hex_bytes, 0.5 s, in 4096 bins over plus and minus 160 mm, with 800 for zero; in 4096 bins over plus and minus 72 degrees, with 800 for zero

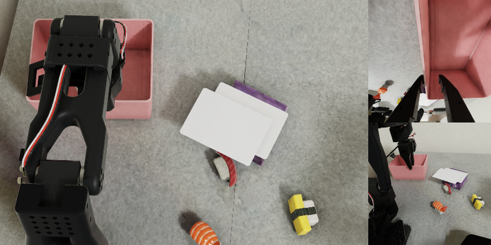R -84 611 269, 1 100 4, 0 -4 100, 17. Camera 675, 0 94 35, 100 0 0

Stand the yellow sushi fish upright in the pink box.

5295FE66C7B57E07D3BB0
